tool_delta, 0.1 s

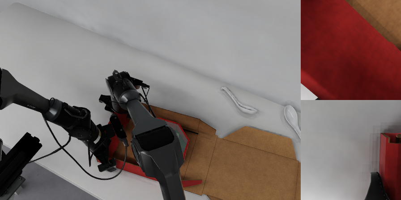R -91 945 664, -3 98 22, 94 10 -32, 46. L -135 970 527, 22 97 10, 38 1 -92, 99. Camera 984, 0 79 61, 100 0 0

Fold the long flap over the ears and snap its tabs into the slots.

R502492502497501500454 L500500493
